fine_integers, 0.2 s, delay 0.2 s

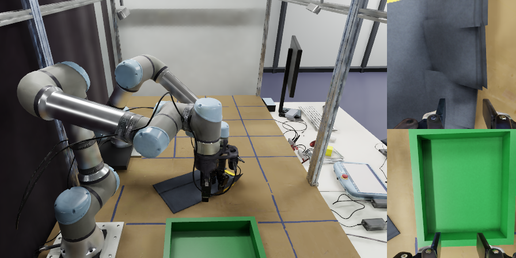R 448 -391 290, 0 0 -100, -3 -100 0, 46. L 529 -63 49, 0 0 -100, 52 -85 0, 46. Camera 393 -1074 903, 2 88 -48, 100 -2 0
44817,-39118,29024,-31393,506,42,4589,52862,-6254,4913,-30213,-8531,-44,4574

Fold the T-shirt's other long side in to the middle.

44825,-39098,29034,-31400,495,44,4558,52749,-6457,4659,-30197,-8538,-40,4596
